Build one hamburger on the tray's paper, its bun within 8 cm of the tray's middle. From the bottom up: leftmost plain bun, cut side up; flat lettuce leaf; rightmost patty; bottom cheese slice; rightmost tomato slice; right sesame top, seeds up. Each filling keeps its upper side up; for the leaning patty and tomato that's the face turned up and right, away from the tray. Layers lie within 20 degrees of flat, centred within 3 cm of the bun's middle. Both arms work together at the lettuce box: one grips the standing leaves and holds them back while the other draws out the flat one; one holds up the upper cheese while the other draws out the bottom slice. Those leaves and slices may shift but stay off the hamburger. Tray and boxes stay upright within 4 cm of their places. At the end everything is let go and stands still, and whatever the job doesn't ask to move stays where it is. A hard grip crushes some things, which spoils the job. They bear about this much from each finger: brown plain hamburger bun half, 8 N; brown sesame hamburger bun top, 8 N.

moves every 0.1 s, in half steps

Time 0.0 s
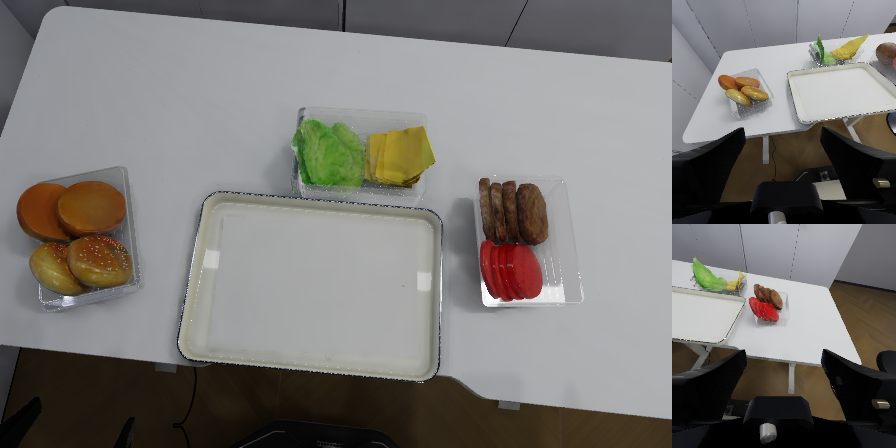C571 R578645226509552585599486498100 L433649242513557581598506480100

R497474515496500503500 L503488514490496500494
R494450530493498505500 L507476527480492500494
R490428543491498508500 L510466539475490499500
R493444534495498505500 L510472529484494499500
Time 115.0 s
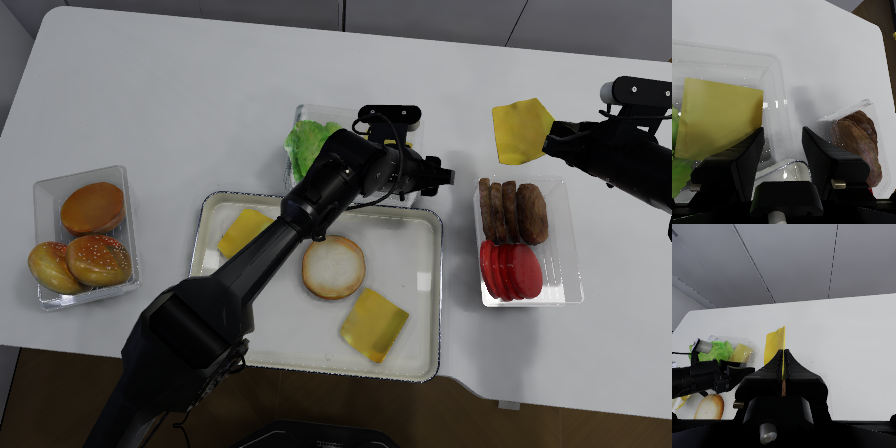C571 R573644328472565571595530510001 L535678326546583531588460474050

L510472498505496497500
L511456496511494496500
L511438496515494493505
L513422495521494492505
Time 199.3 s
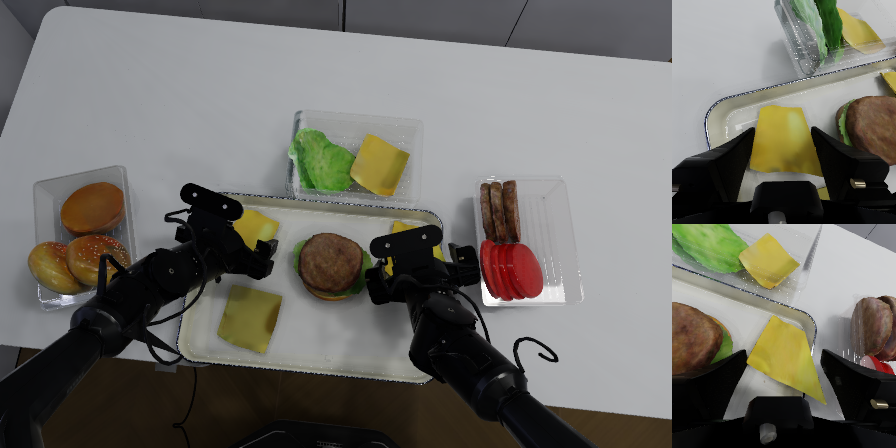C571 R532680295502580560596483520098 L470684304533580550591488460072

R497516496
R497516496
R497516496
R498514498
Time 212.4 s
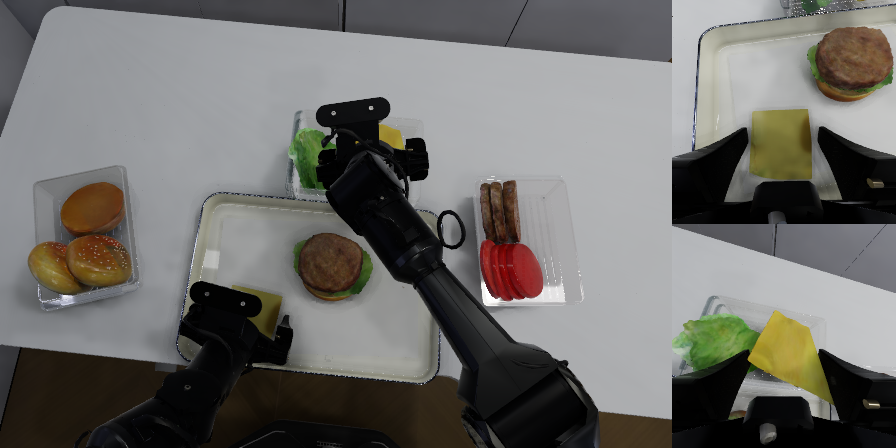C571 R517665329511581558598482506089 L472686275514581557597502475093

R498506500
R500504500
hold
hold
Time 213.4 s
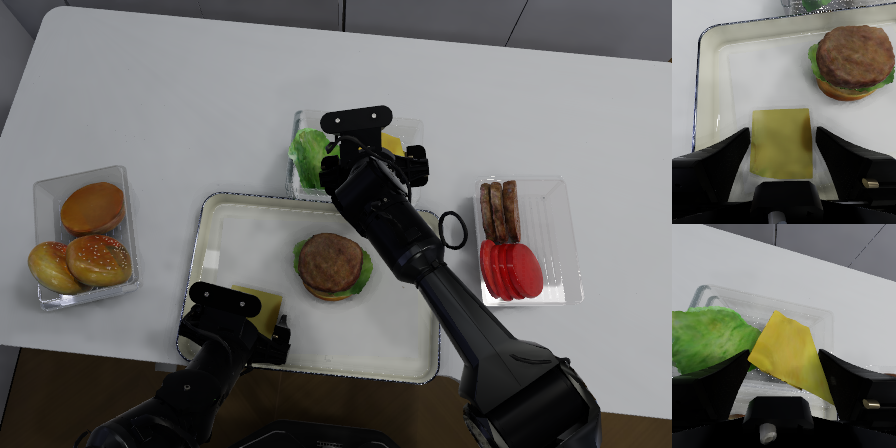C571 R517671328509582556599485506089 L472686275514581557597501475086

R502500502502500510514 L498498502500500500494
R500486502504500507510 L498498500500500500494
R498478500505500503507 L498498500500500500494
R498478500 L500498500500500500494
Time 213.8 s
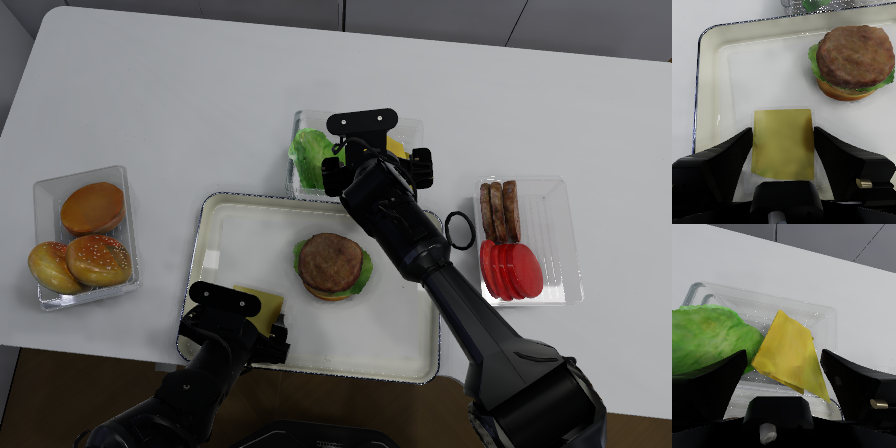C571 R518672329507583556599488506098 L472686275514581557597502474079

R497452496509498502500 L500498500500500498494
R497424495511498502500 L500498500500500498495
R505412487509502506500 L500498500500500498507
R516412480508506511500
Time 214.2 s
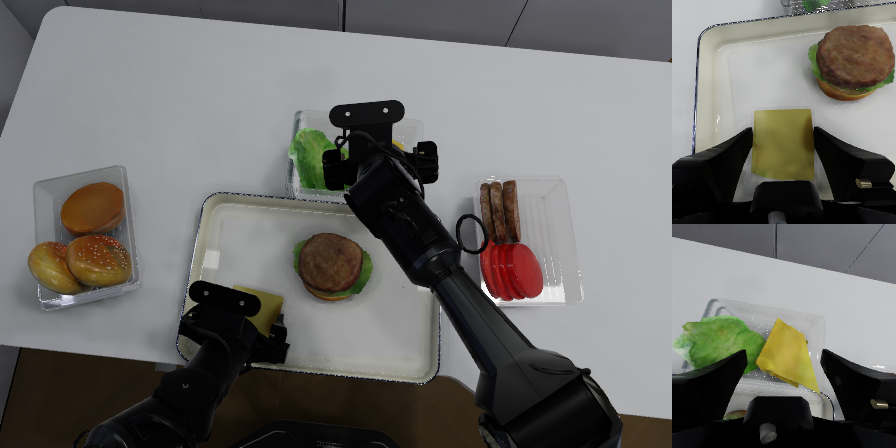C571 R518665328505581559599490505098 L472686275514581557597501474079

R536426468500512520500
R557444460493520528500
R551466467493518524500
R550468465491518526500
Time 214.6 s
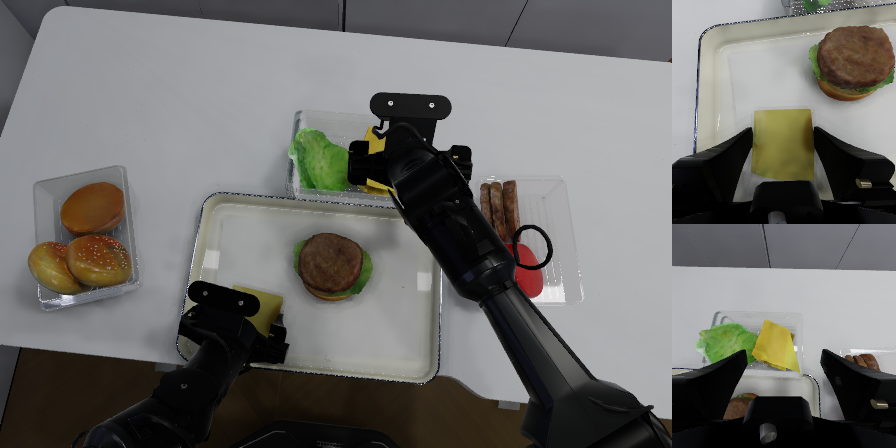C571 R526655323500582558600503495098 L472686275514581557597501474079

R551464461492518530500
R541468469493516526500
R545464469495516527500
R550460465494518530500
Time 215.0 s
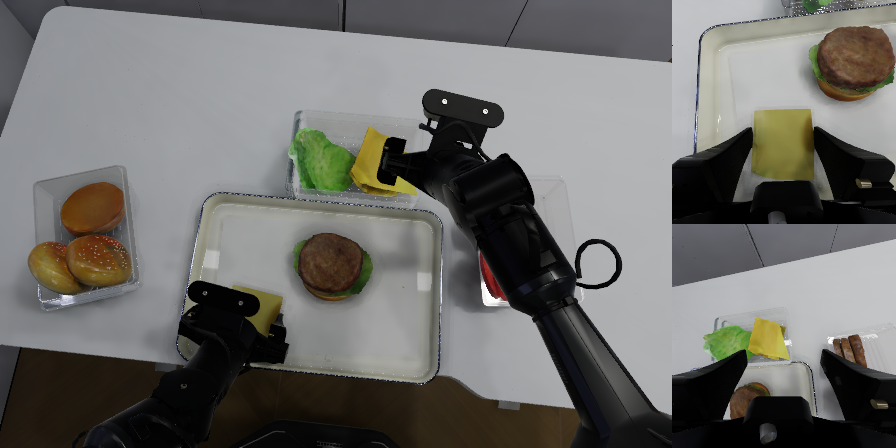C571 R534650317493584554597519483098 L472686275514581557597501475079

R543468469495514525500
R545472473493518526500
R549480468489522527500
R553490469485528529500
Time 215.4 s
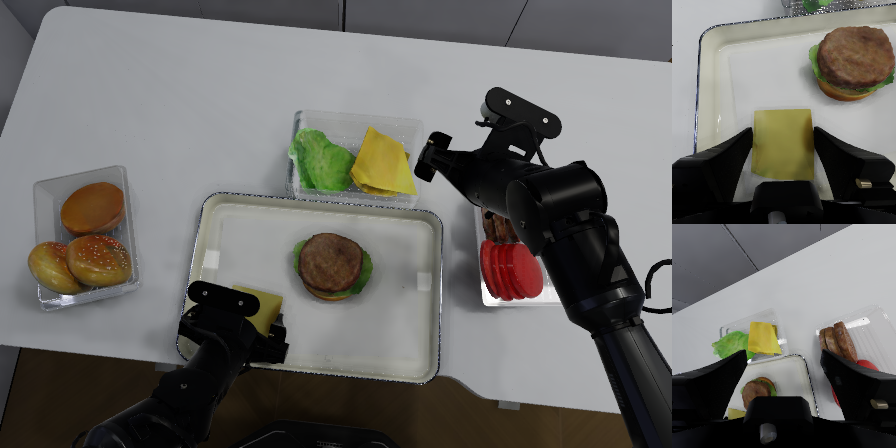C571 R543646313487584552590533470098 L472686275514581557597501475079

R553496469483532528500
R549506472481534528500
R546512474481534526500
R545518479479536527500
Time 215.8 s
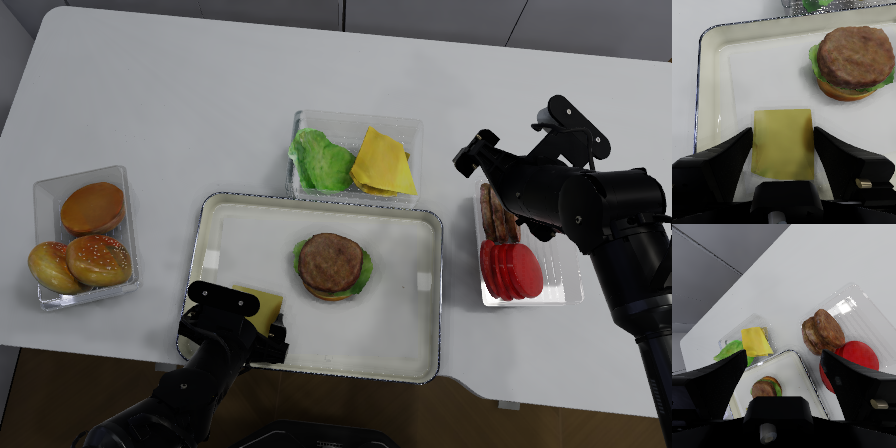C571 R552647310484586548576542450098 L472686275514581557597501475079

R543520479478538525500
R541522480478538525500
R539524480478538525500
R538526478478538525500
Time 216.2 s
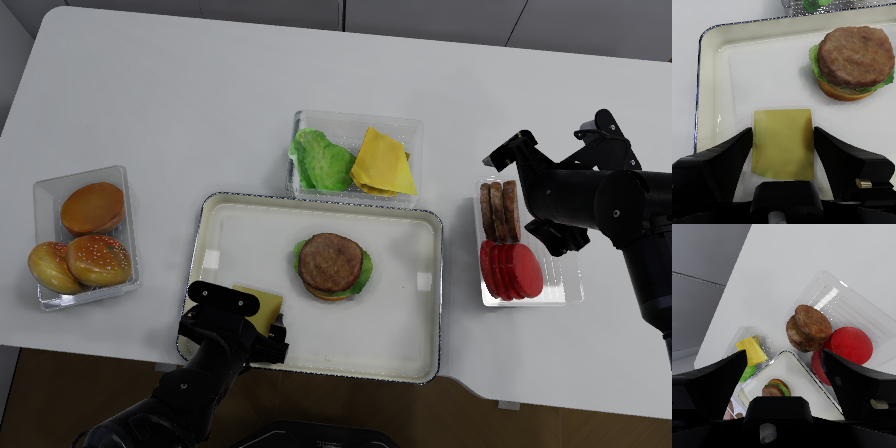C571 R559650308483589543556545430098 L472686275514581557597501475079

R536526478478538523500
R534528477476538523500
R534526477476538523500
R532530475476538525500
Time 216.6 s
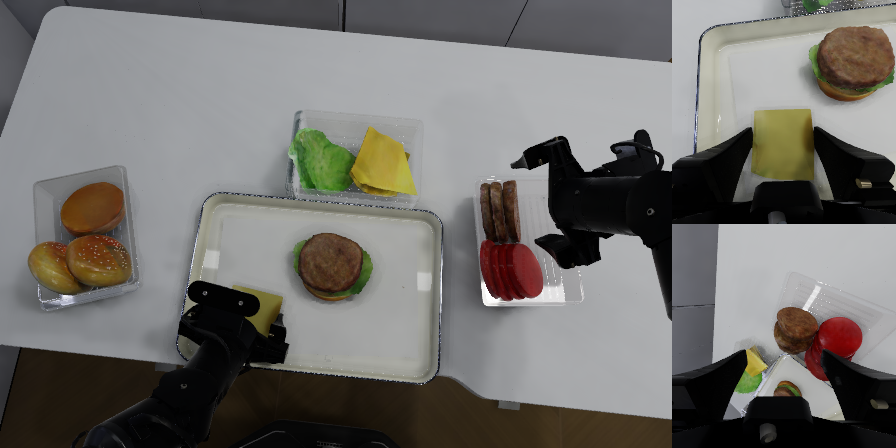C571 R566652305481590539532543416098 L472686275514581557597501475079

R532532475476540525500
R530530476476540525500
R530528476476540525500
R528528476476538525500
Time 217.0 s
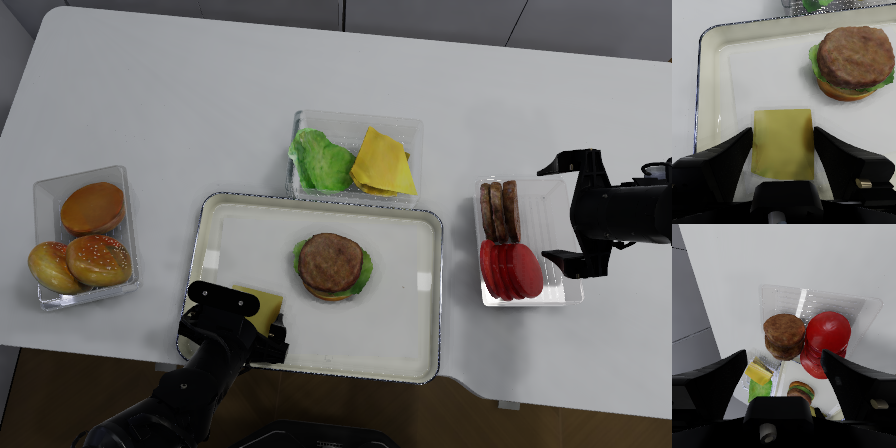C571 R572655303478591535505537407098 L472686275514581557597501475079

R525528475476538525500
R525526473475538525500
R523524473475538527500
R523524473477538527496
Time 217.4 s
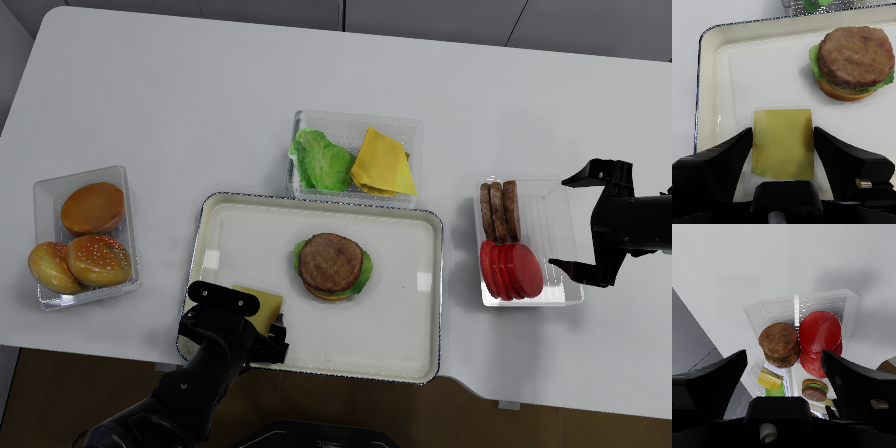C571 R578658300474591532479527406098 L472686275514581557597501475079

R521524473477538527500
R510518480482526520500
R508516480483522518500
R506514480483520518500
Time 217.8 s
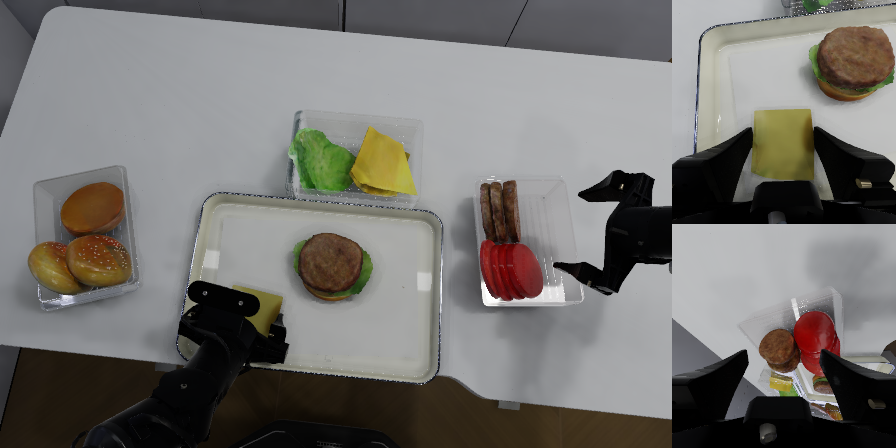C571 R581659298471591530461518410096 L472686275514581557597501475079

R508516480483522518500
R503514483486516513500
R503512483486514513500
R503512483487514515500
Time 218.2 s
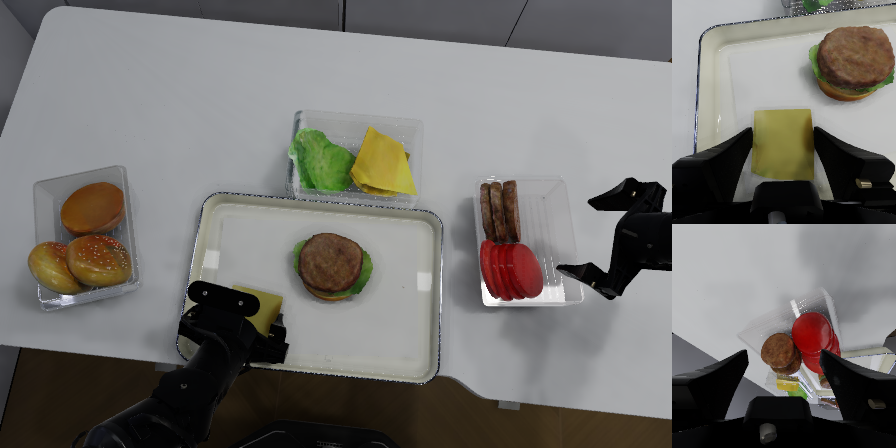C571 R583660296469590530451511414096 L472686275514581557597501475079

R505512483485518517500
R505514483485518517500
R499512486488510513500
R494510489491504508500
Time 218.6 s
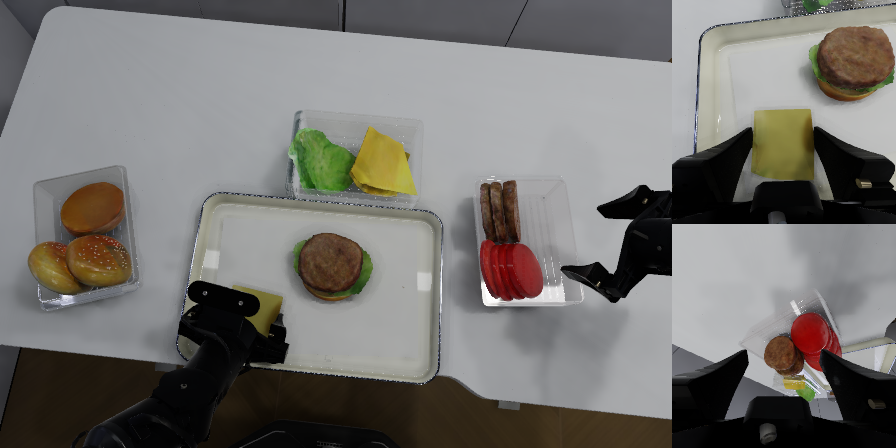C571 R585661295466589529442505419096 L472686275514581557597501475079

R492510491493500505500
R492508491493498505500
R492508491495498505500
R492508491495498505500
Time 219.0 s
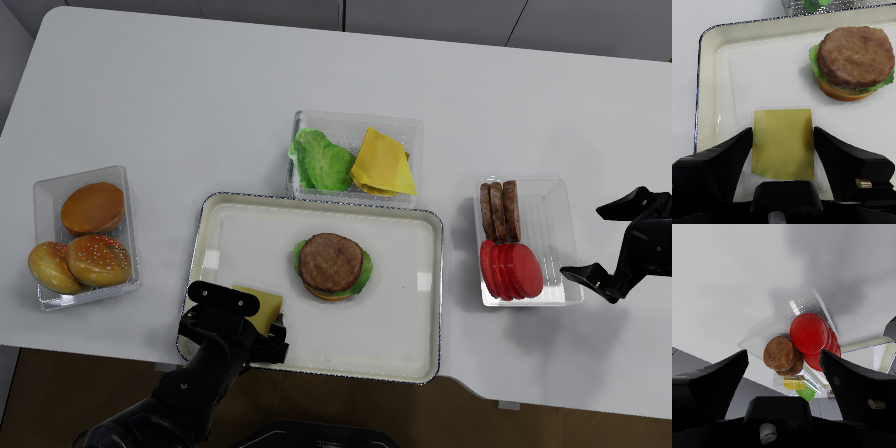C571 R585661294465589528442503419096 L472686275514581557597501475079

R493506493495498505500
R495504495
hold
hold
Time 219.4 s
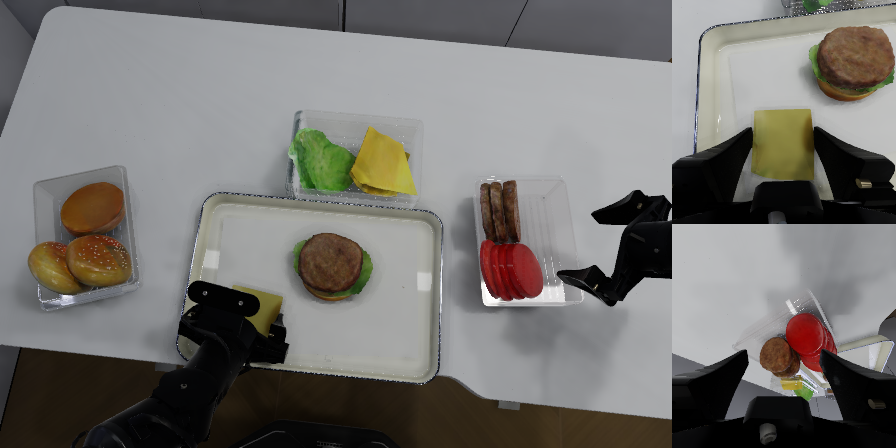C571 R584662293463589526442500418096 L472686275514581557597501475079

hold
hold
R481522498496494503500 L500488500
R462546493491490508500 L500474500
R464542495491490508500 L500476500
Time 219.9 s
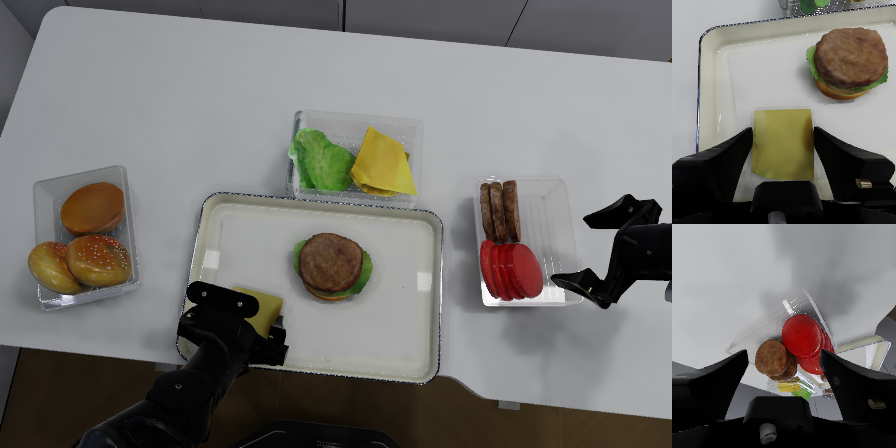C571 R581666292460589522444496417096 L472684274515582556596500473079

R458550494491488508500 L501464506
R452554495490486510500 L502450508502500502500
R465544497493488507500 L502458508
R480526500496492503500 L508448511500504502500
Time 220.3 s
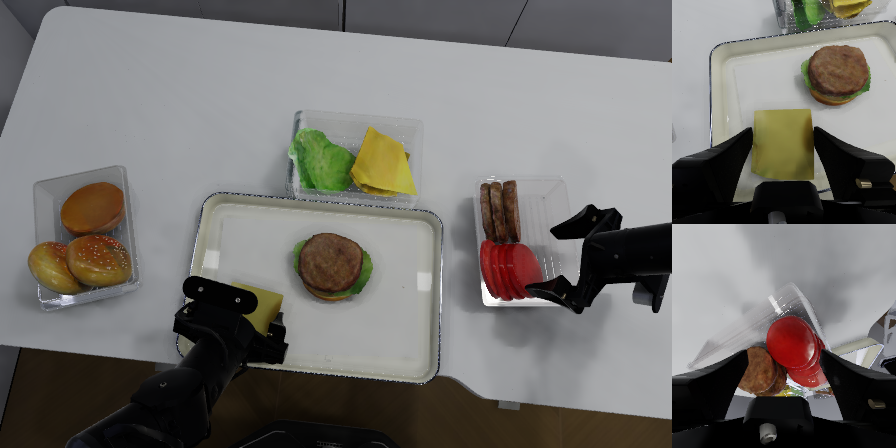C571 R575673291454588514450487414096 L472678275515581556596501473079

R493510504 L513434514500506502500
R496502503 L536436527500512502500
R496502503 L555452538500514502500
R496502503 L549472533500512502500
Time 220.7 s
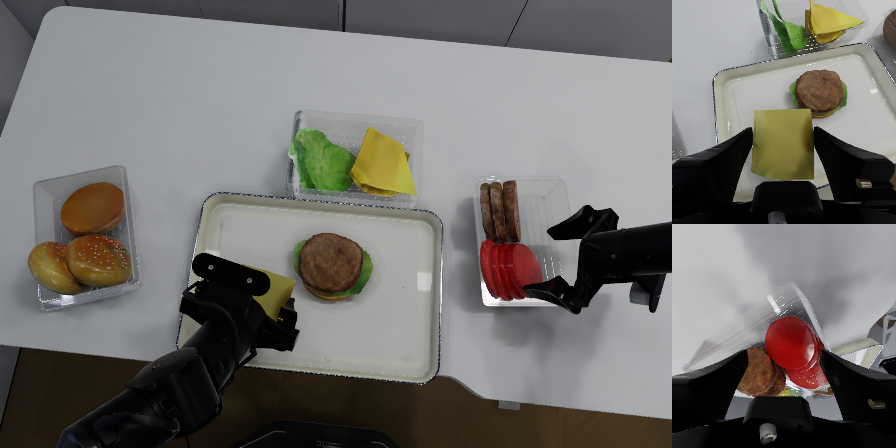C571 R575673291454588514450487414096 L478669279519581556594501467079

R498502502 L554490536500510502500
L559498541498510502500
L569500547498512502500
L573498551500512502500
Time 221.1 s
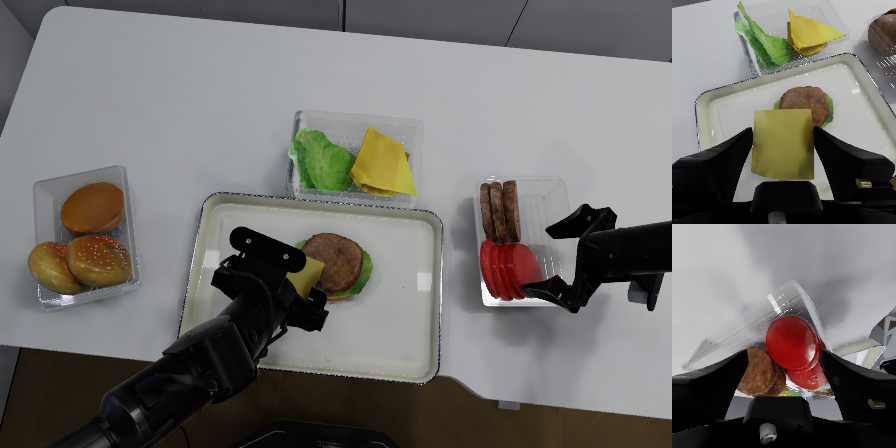C571 R574674292454588514451488414096 L488668286521581554592502461079

L571500547500512500500
L561500541500510500500
L551500533500510500500
L535500522
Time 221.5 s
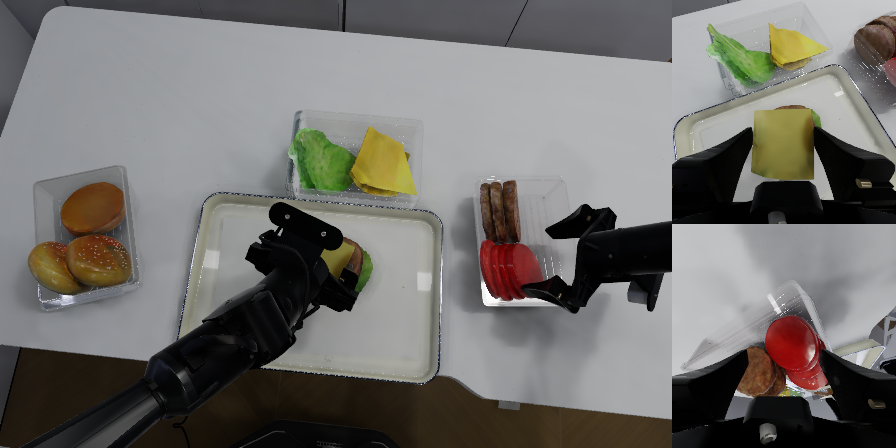C571 R574674291454588514451488414096 L497668292524581553590502456079

L524510518
L519518515
L517520513500502500500
L519516513
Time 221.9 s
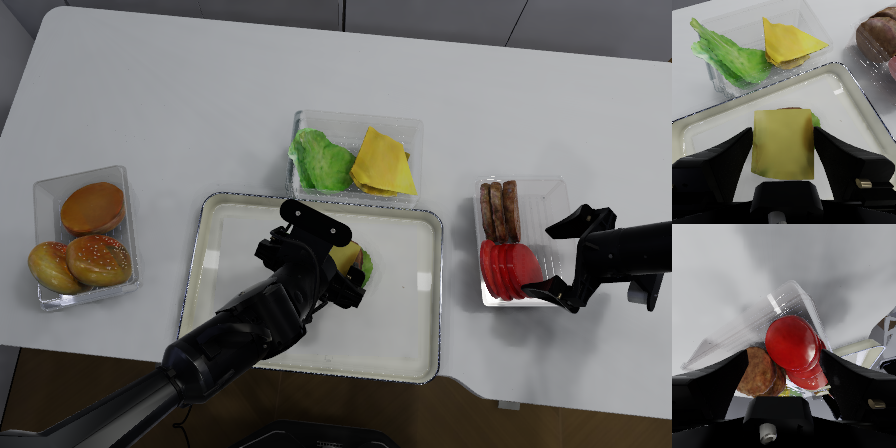C571 R574674291454588514451488414096 L499671293524582551589502455079

L519510513
L515510511
L512512510
L510514510
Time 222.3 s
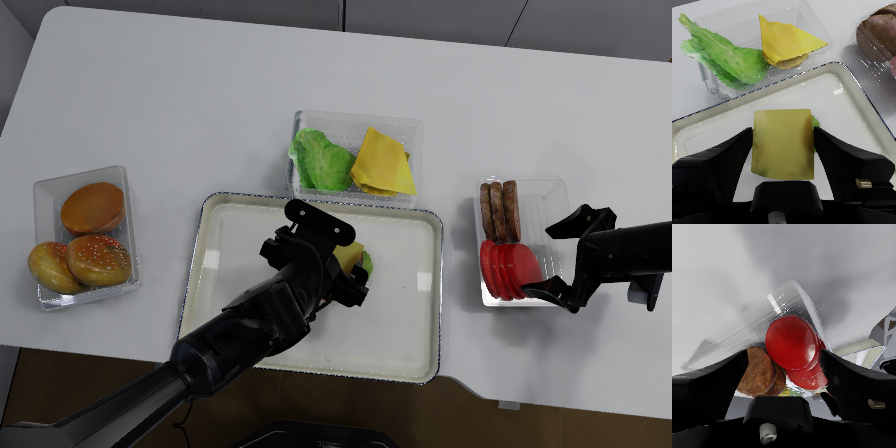C571 R574674291454588514451488414096 L500673294525582552589502454079

L507514507
L505512505
L505510503
L505508503
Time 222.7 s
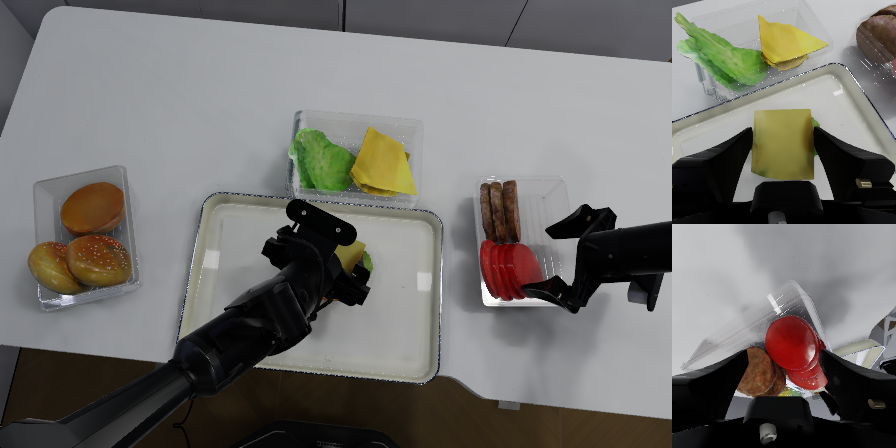C571 R574674291454588514451488414096 L501674294525582552589502454079

L502508502
L502506502
L502504502
L502504502
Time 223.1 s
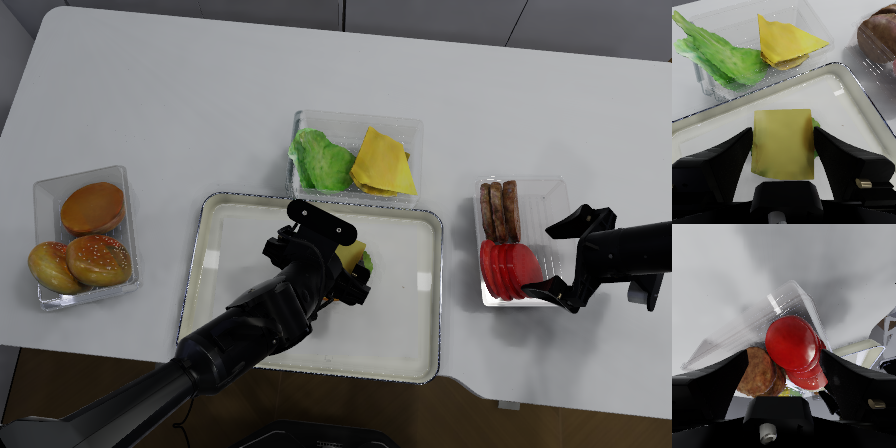C571 R574674291454588514451488414096 L501674295525582552589502454079

hold
hold
hold
hold
R497504496498508513500 L500500500500500500515
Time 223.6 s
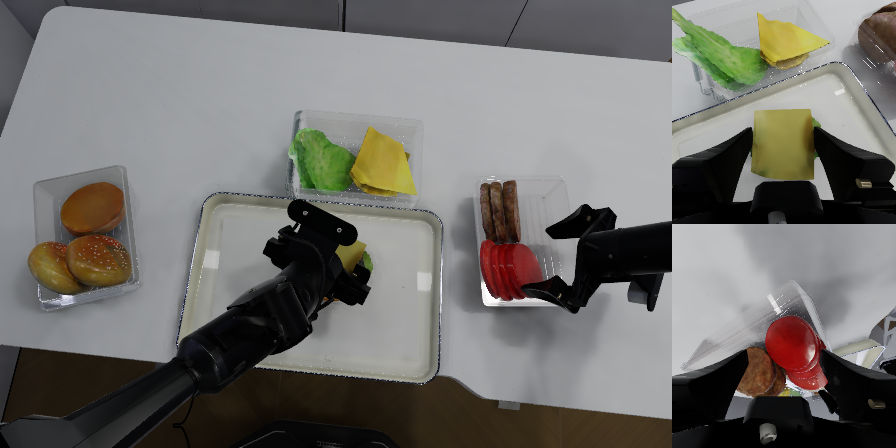C571 R574674291454588514451488414096 L501675295525582552589502454082

R497508495496514523500 L500500500500500500515
R496510493494518532500 L500500500500500500509
R496510493493522538500
R494510489490520541500 L499472496
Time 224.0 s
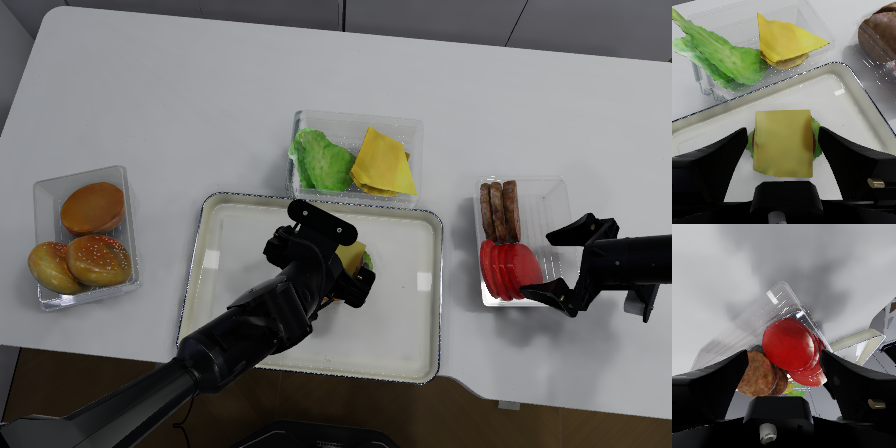C571 R574675290443580518445479419096 L501675295525582552589502454094

R491510487490520541500 L496444493
R494510489489514529500 L486422491
R498512490491510516500 L475410489
R500516490490506510500 L453424487502496498500
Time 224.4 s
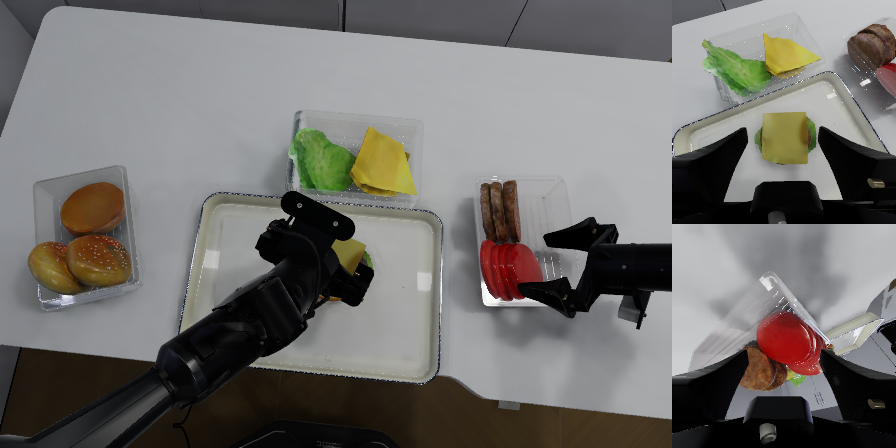C571 R573674290435573521444473422095 L499664294525581553589502454094

R502516489489504508500 L433440489502492498500
R504516489489504506500 L419450492504492497500
R504516489489504506500 L439472492
R504516491491504504500 L439474490500494500505
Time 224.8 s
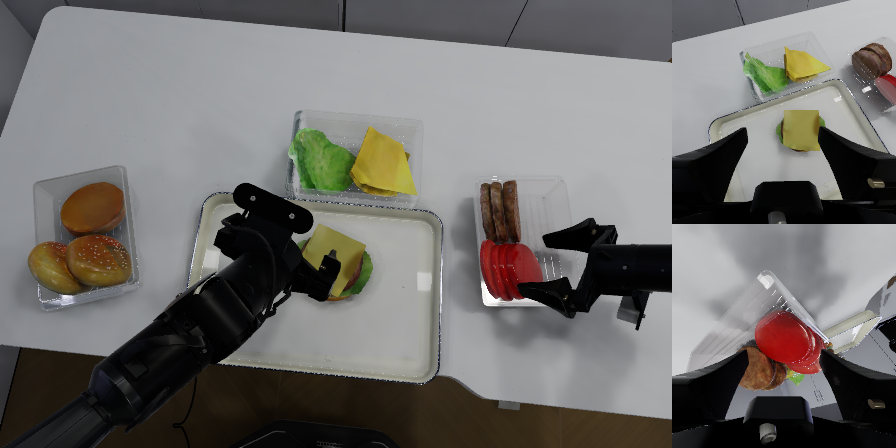C571 R572674290433571521444471422095 L489656294525579556591501458095

R505516493492504502500 L432470487500494500505
R505514493492504502500 L420464485500492500500
R505514493494504501500 L436474488500494500500
R505514493494504499500 L437478490498494502500
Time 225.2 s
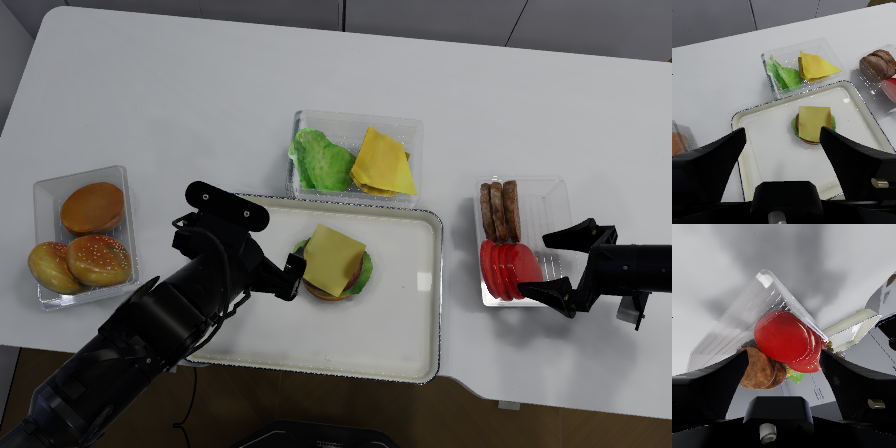C571 R572673290432571521444470423095 L478651293523578558592501462098

R505514495494502499500 L429478490
R505514495494502499500 L416474490498494502500
R505514495494502499500 L441482489
R505514493494502499500 L442494493495500507500
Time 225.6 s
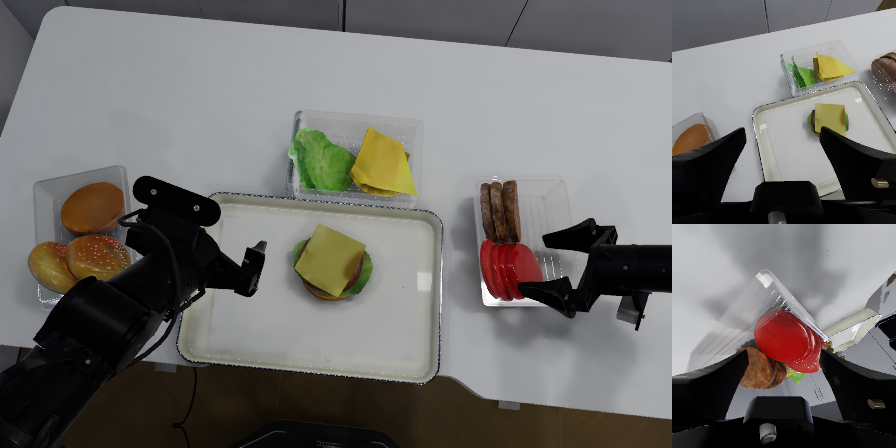C571 R572673290432571521444470423095 L467647293520578559594503465098

R505514493494502499500 L431502500493502514500
R505514493494502499500 L417506504491502516500
R505514493494502499500 L415510505487506519500
R505514493494502499500 L417514504485508519500
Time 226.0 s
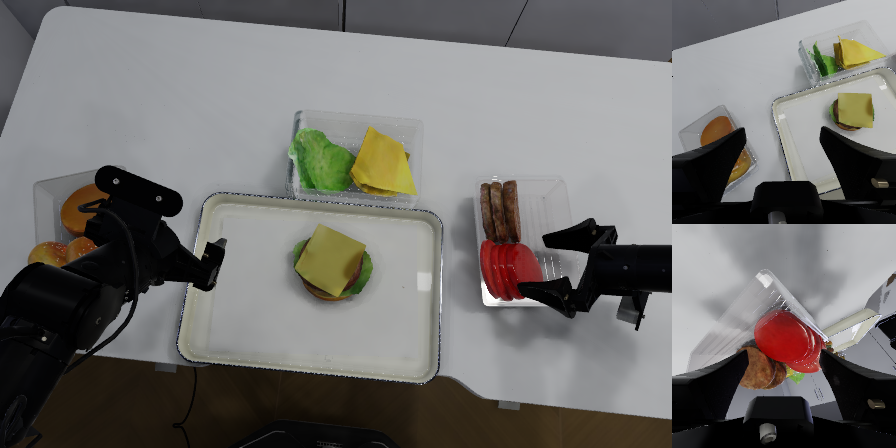C571 R572673290432571521444470423095 L453649295513582555593510464098

R505514493494502499500 L420516506485512519500
R505516493494502499500 L446514505488510513500
R505514493494502499500 L445514501486512511500
R505514493494502499500 L436514498484512509500
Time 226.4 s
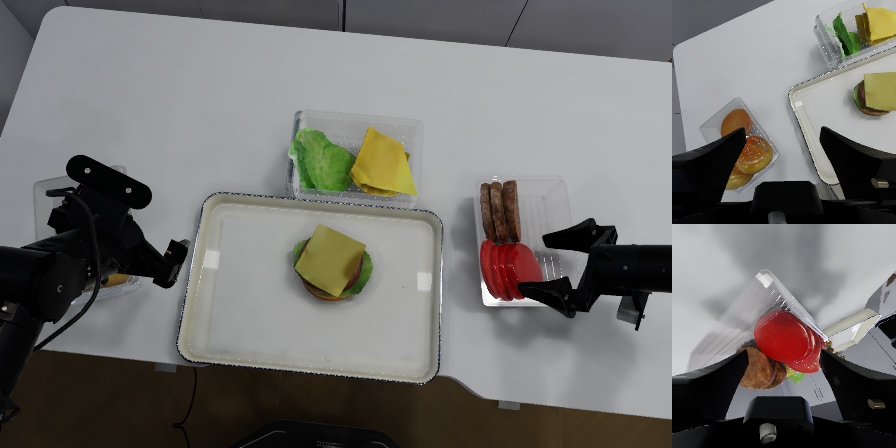C571 R572673290432571521444470423095 L441651296508587549590515459098

R505514493494502499500 L424516499482514512500
R505514493494502499500 L446512496487512509500
R505514493494502499500 L445510493487516505500
R505514493494502499500 L437510490486518503500
